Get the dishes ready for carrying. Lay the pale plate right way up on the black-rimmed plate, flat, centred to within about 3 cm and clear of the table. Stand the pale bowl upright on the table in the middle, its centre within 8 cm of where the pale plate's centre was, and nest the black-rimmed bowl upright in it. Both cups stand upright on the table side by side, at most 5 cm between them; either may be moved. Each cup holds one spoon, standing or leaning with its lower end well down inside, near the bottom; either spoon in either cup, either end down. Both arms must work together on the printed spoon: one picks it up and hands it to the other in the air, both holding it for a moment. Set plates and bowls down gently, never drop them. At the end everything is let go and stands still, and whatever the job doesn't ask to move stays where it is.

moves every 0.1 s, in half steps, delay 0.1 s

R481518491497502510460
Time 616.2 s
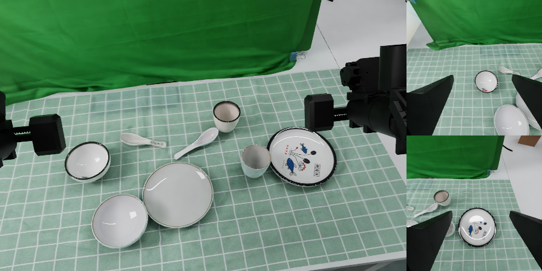C556 R562622350491567573599499514087 L416619331489566574599500514086

R464534485493502519460
R437560472485504530460
R420572464482504538474
R409582458478504541500
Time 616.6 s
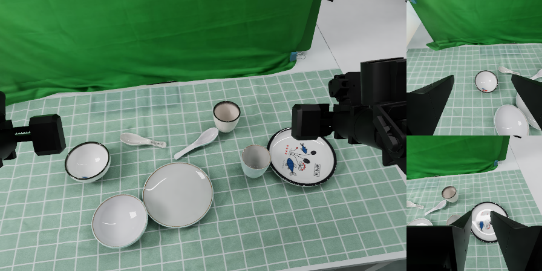C556 R554630346483570569599513511027 L416619331489566574599500514086

R411582458476506541500
R411582458472506538500
R409582458470506536500
R409582458467508531500
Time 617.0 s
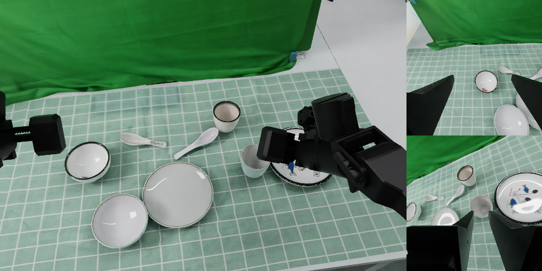C556 R536647337467575557592540501022 L416619331489566574599500514086

R409582456465508529500
R409584456464510527500
R409584456464512525500
R413582459463512521500
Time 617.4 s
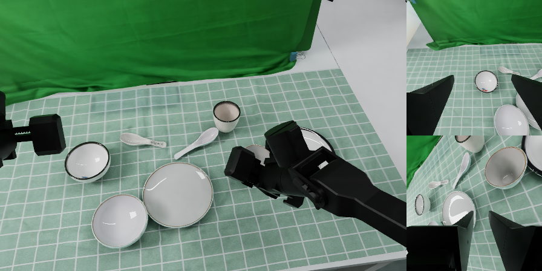C556 R518664328456579542582554483022 L416619331489566574599500514086

R415578459463512519500
R436558470472510514500
R453542477481508507500
R477520491490504502500
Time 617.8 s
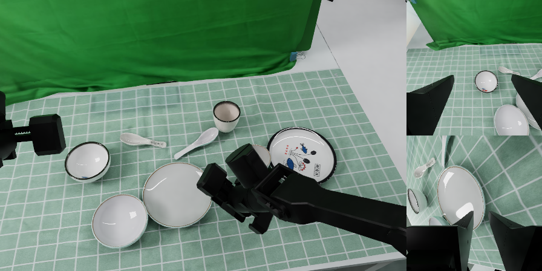C556 R503678320450582527574557463022 L416619331489566574599500514086

R490506497
hold
hold
hold
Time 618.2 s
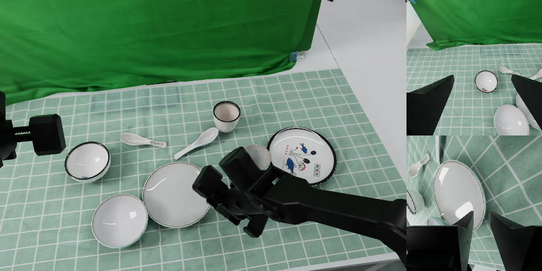C556 R502679320451583527573556462022 L416619331489566574599500514086

R496514499502500502500
R492530501
R489534504
R489528506
R487524506
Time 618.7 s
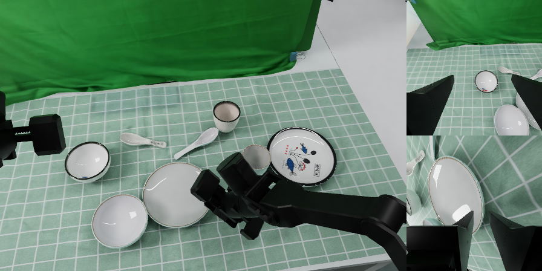C556 R500684320449582527573557462022 L416619331489566574599500514086

R487522506
R491512505500500502478
R498502502502500502478
R500500500502500500490
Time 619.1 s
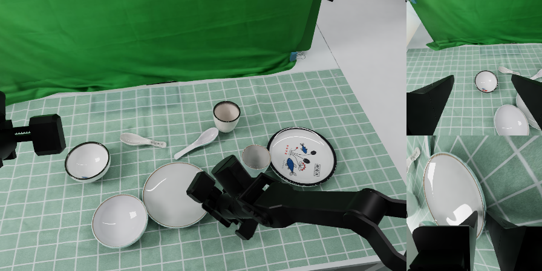C556 R498687321449581527572558463010 L416619331489566574599500514086

R500502498500500498491
R500502500498500500491
R500500500500500500491
hold
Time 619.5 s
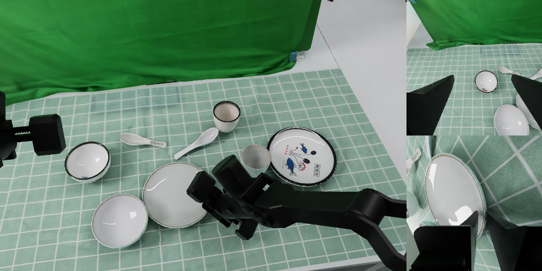C556 R498687321449581527572558462009 L416619331489566574599500514086

hold
hold
hold
R514486502504500511491
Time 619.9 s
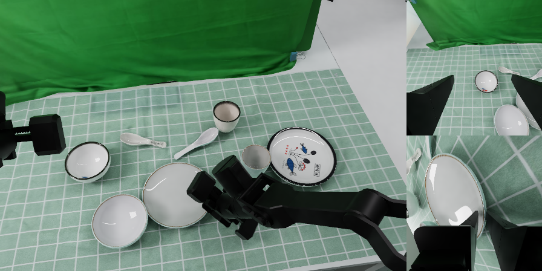C556 R498687321449581528572558463009 L416619331489566574599500514086

R526470504511500524491
R522448503518500539492
R510432501525500548492
R508420501524500542493
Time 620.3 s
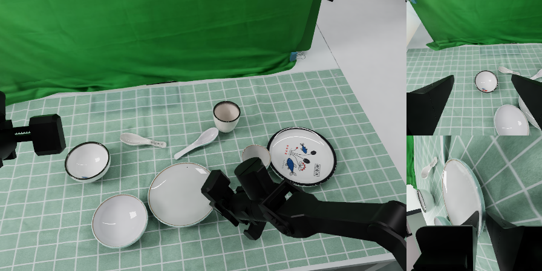C556 R502680322433565535557576469007 L416619330489566574599500514086

R510416501520500531494
R517396507511504518494
R527382506505508507494
R551388514504518503494
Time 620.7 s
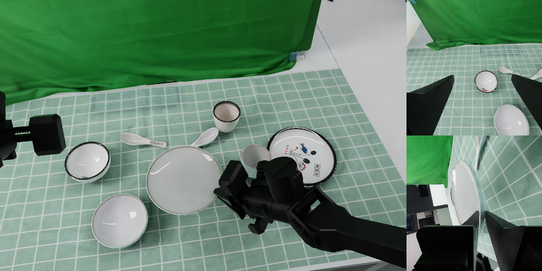C556 R505664322425552542545586475007 L416619330489566574599500514086

R574408517502524502494
R601448525502534502494
R619472530502542500494
R627490529500548500494
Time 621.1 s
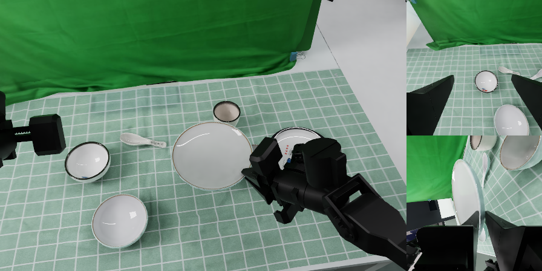C556 R521649326434551555539586467007 L416619330489566574599500514086

R629492531502550500494
R629496531502552500494
R629496531502552500494
R617522528502548502494
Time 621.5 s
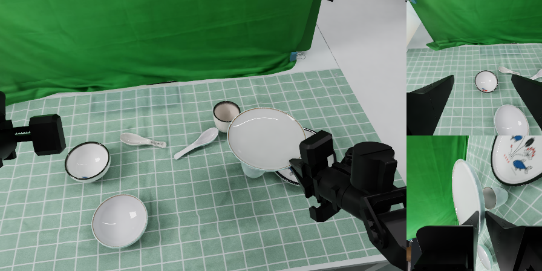C556 R547649333458552575526586455007 L416619330489566574599500514086

R607548526502542502494
R574582519502530500494
R550596516502520498494
R525582510502510500494
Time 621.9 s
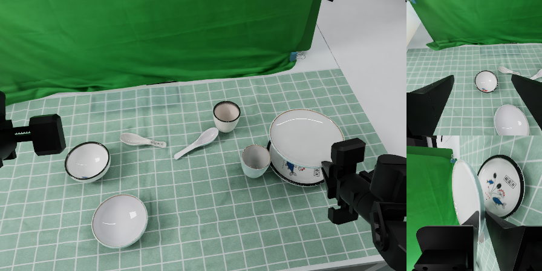C556 R566662337478552583513586450007 L416619330489566574599500514086

R517556507504506501494
R505524505
R504504503
R500494502
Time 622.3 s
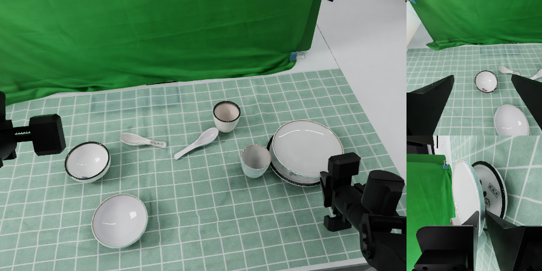C556 R569672337482551584511586450007 L416619330489566574599500514086

R500494502
R499494504
R501494504
R500496502
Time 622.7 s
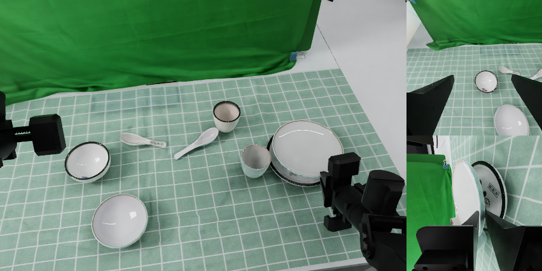C556 R569672337482550584511586451007 L416619330489566574599500514086

hold
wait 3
R498516500498500500494
R498532500494500499494
R500534502488502498494
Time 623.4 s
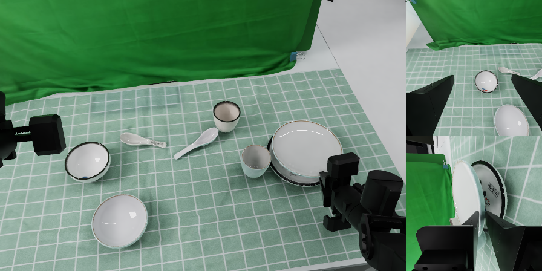C556 R568674337482552584512586450007 L416619330489566574599500514086

R500528502484502498494
R500524502481500495494
R498524502479500495494
R498522502477500494494
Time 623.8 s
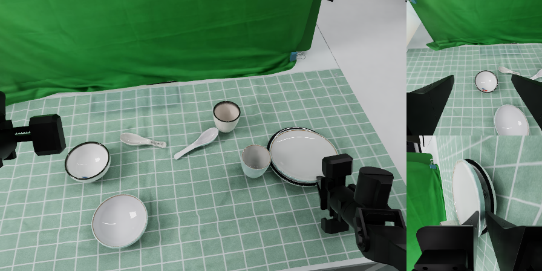C556 R568679337483561578513579441007 L416619330489566574599500514086

R500524500477500494494
R500518498486500496494
R500508498
R501504494498500500514
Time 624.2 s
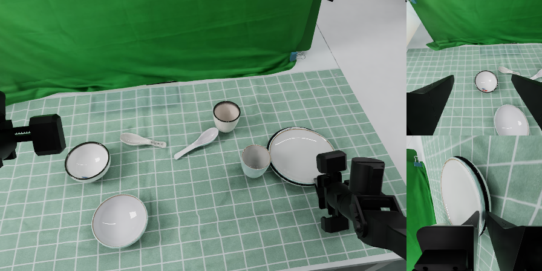C556 R568682338485569571515572433007 L416619330489566574599500514086

R501500492498500500508
R502502488498500500515
R502502486
R501502490498500500506
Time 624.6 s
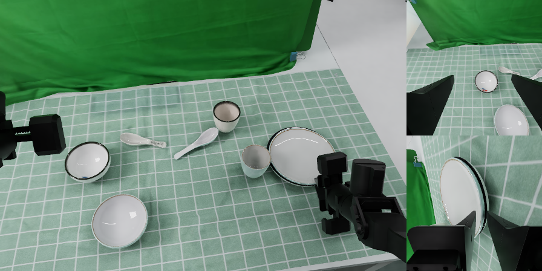C556 R568682336485570570515572432020 L416619330489566574599500514086

R501502494
R500504498
hold
hold
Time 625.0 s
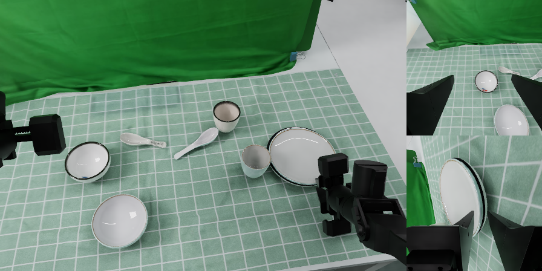C556 R568682336485570570515572432021 L416619330489566574599500514086

hold
hold
R503486482
R505470466500498500500
R489456476490490497509
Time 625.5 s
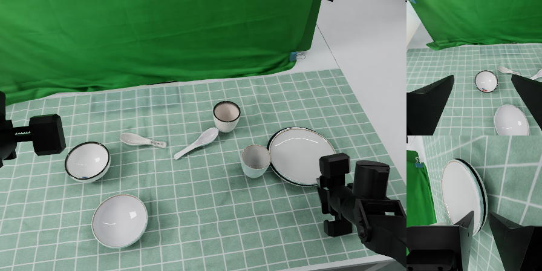C556 R569679332485570570515571431021 L416619330489566574599500514086

R473446494483484493509
R445436514470472487500
R428440524458462482500
R414458532451456475500
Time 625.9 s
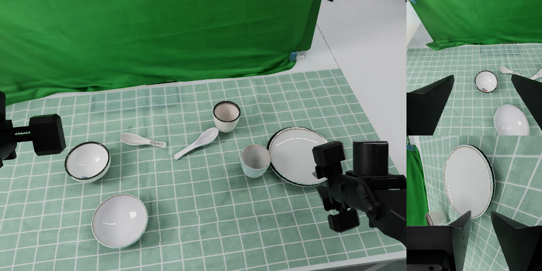C556 R561669333480581555530558425029 L416619330489566574599500514086

R414480534450456470500
R414496534452456469500
R416504532454458467500
R436508525465468475500
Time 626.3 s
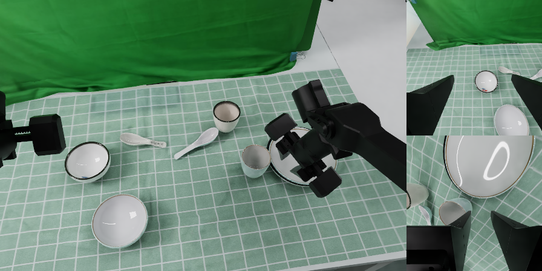C556 R544665340487597519562523425029 L416619330489566574599500514086

R453508517475478480500
R478506511487490490500
R491502503497496495500
hold
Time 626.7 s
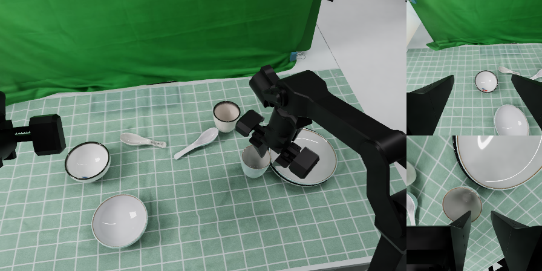C556 R536667343497600503574504433029 L416619330489566574599500514086

hold
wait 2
R502520502
R500542502
R498546502
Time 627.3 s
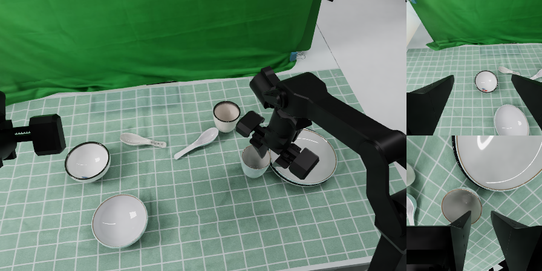C556 R536669343497600503574504433029 L416619330489566574599500514086

R498542502
R500522500500500502471
R500508500500500502471
R498502500500500500486
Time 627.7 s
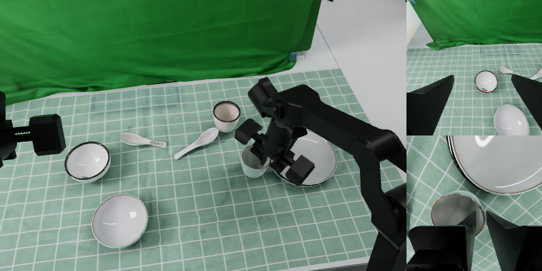C556 R536676343497600503574504433009 L416619330489566574599500514086

hold
hold
hold
hold
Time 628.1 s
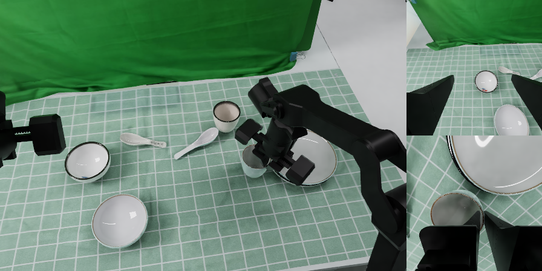C556 R536676343497600503574504433004 L416619330489566574599500514086

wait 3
R497478506
R494458513
R477460543
R464476567
R464494565
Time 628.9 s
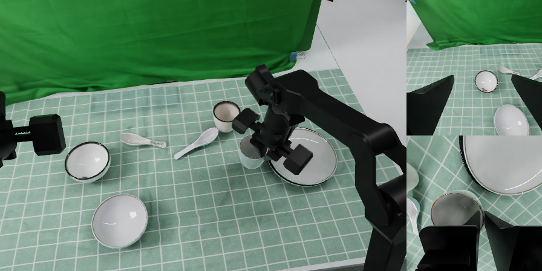C556 R532670351497600503574504433004 L416619330489566574599500514086

R472504552
R486522528
R495532509
R498532498
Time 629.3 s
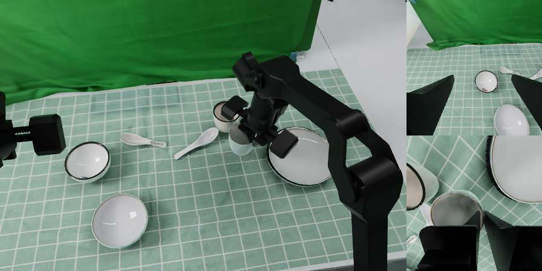C556 R528672357497600503574504433004 L416619330489566574599500514086

R500524500
R500510502
R500504500
R500502500498500500521
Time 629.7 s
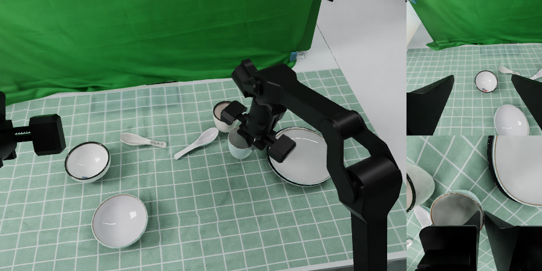C556 R528676357497600503574504433004 L416619330489566574599500514086

R500502500498500500521
R500502500500500500517
hold
hold
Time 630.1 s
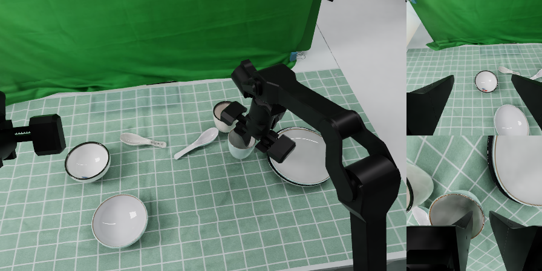C556 R528676357497600502574503433023 L416619330489566574599500514086

hold
hold
R502474498 L507524491490502497460
R505448497502498500500 L515548484481506493460
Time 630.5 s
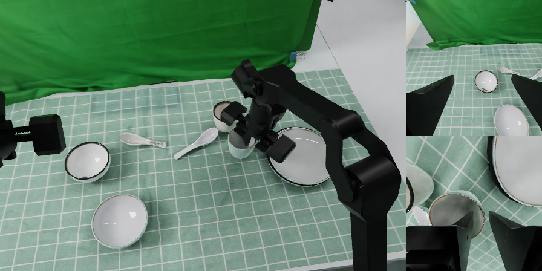C556 R528676358497600503574504433023 L416620330490567573599500514079

R526442488510488501519 L525582471468510487462
R548450479516478502519 L532602464458512482484
R577454469528468502508 L534614459453510479505
R599452460536462499500 L534616459451510477500
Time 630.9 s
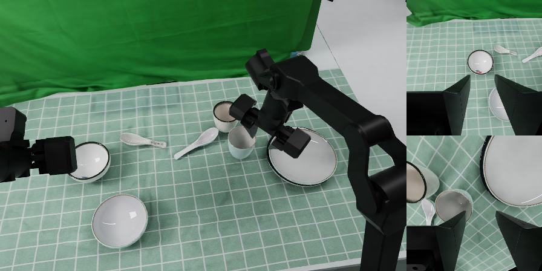C556 R535665355495599510580510441043 L421636324501583556599493509035

R609452458540462492500 L537616457453508475500
R609450458543464486500 L537616457453508475500
R610450456541468480500 L534612459453506477500
R612450454540472476500 L534608459455506477500
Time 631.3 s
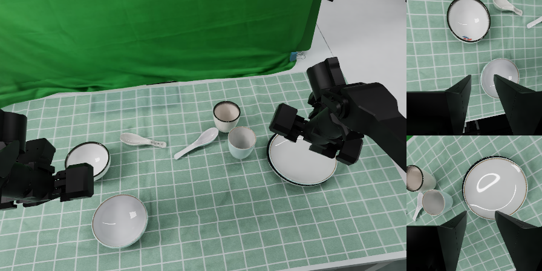C556 R556654347493593535593519468042 L428659315519595525597479508033

R610452456537476469500 L525582469466502481500
R605452457536482465500 L519558479478502487500
R580462467527488470500 L509526491491500495500
R556474476518492476500 L503510496
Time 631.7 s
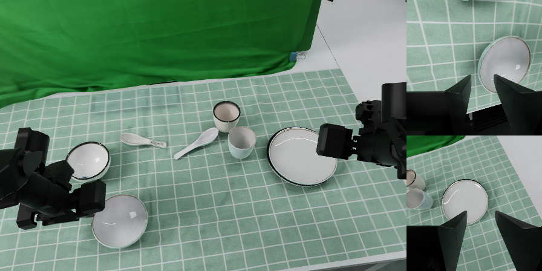C556 R578644338503582557599506487042 L433673308530595505594470512033

R526488488508496489500
R509496495
hold
hold
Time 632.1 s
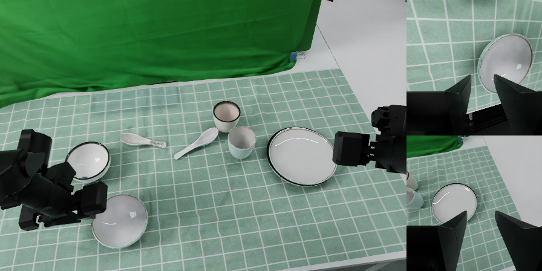C556 R583642336507578562599499490042 L433674308530595504594470512033

hold
L500514500
L502530500
L504536503
L506532503
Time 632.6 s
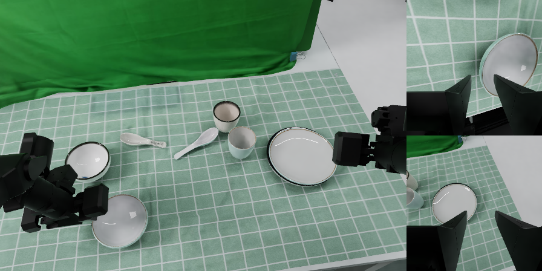C556 R583642336507578562599499490042 L433678308530595504594470512033

L506528503
L508524503
L504514503498500498467
L502506500498500500467
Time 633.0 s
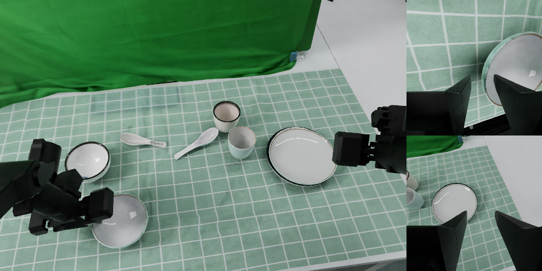C556 R583642336507578562599499490042 L434683309530595504594469513026

L500500500500500500481
L500500500500500500492
L498500500500500500492
L500500500500500500492
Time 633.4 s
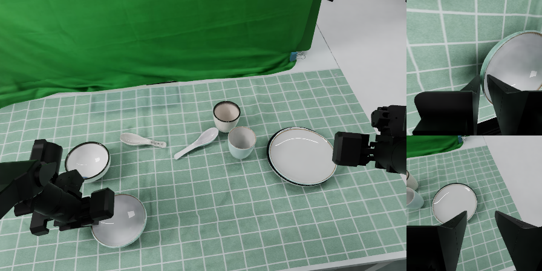C556 R583642336507578562599499490042 L435683309531595503594469513008

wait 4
L506480503
L509460505500504500492
L537462524502512500492
L563476538502518498492
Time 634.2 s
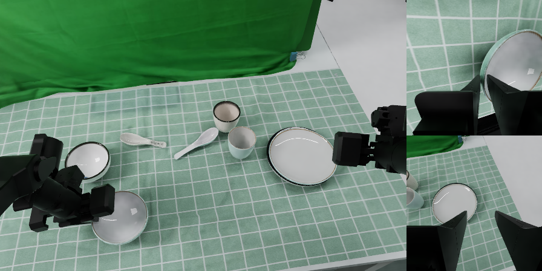C556 R583642336507578562599499490042 L436679310530595502595470511008

L585486551502520498492
L593488554502520500492
L574500543502514500492
L546512529500508500492
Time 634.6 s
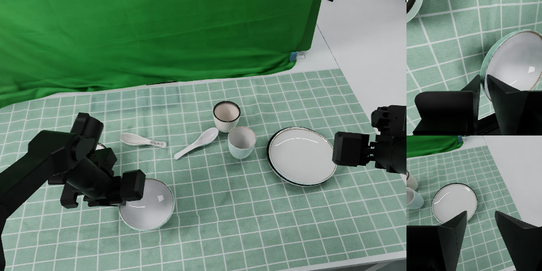C556 R583642336507578562599499490042 L452677319531595499595469498008

L518524513
L507528507
L502528502
L502522502
